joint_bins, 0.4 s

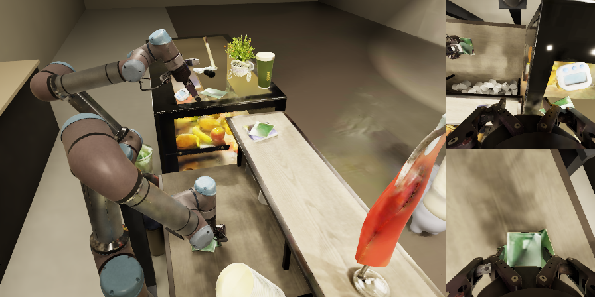R joints 104 -86 143 -146 -90 -49, 299 -91 3, 0 0 -100, -90 43 0, 88. L joints 73 -126 111 -102 -82 -15, 375 367 424, 47 0 -88, 0 100 -1, 88. Camera 131 -857 1019, 24 78 -58, 96 -28 1

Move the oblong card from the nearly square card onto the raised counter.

128 128 128 129 128 128 255 128 128 128 128 128 128 255
